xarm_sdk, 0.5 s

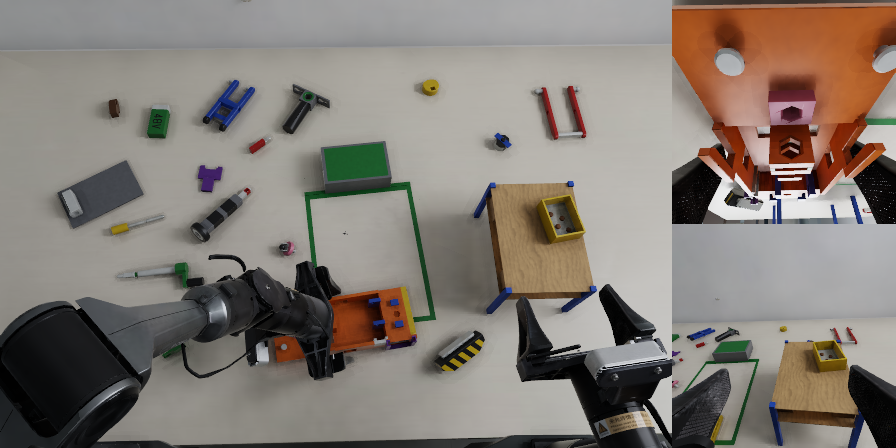R 182 -275 202, 97 15 -17, 14 -99 -7, 100. L 206 -4 19, 7 -48 -87, 99 15 0, 100. Camera 3 3 850, 41 -1 -91, -2 -100 0
right.set_servo_cartesian([182.2, -274.5, 202.3, -158.9, -79.3, -13.0])
right.set_gripper_position(850)
left.set_servo_cartesian([205.8, -4.3, 19.2, 179.9, 29.2, 98.4])
left.set_gripper_position(850)

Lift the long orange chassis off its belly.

right.set_servo_cartesian([182.2, -274.6, 202.4, -159.0, -79.3, -12.9])
left.set_servo_cartesian([209.7, -12.7, 16.6, 179.6, 30.0, 97.9])
left.set_gripper_position(506)
